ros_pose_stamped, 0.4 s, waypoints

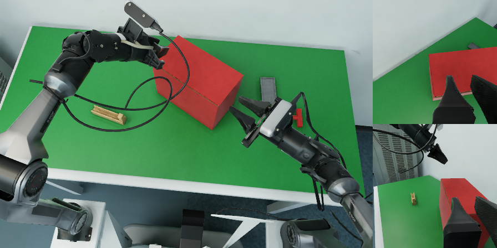R 272 -110 254, 60 80 -8, 80 -59 7, 28. L 414 96 281, 56 -53 -64, -68 -74 1, 30. Camera -30 1 861, 38 2 -93, 7 -100 0
right_pose: {position: {x: 0.2724, y: -0.1102, z: 0.2542}, orientation: {x: -0.647, y: -0.351, z: -0.615, w: 0.284}}
right_gripper: {position: 0.0284}
left_pose: {position: {x: 0.4136, y: 0.0957, z: 0.2807}, orientation: {x: 0.845, y: -0.326, z: 0.394, w: 0.159}}
left_gripper: {position: 0.0298}

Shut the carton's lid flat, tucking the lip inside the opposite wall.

right_pose: {position: {x: 0.2733, y: -0.1111, z: 0.2545}, orientation: {x: -0.651, y: -0.345, z: -0.612, w: 0.288}}
right_gripper: {position: 0.0297}
left_pose: {position: {x: 0.4036, y: 0.1054, z: 0.3137}, orientation: {x: 0.839, y: -0.323, z: 0.409, w: 0.155}}
left_gripper: {position: 0.0300}
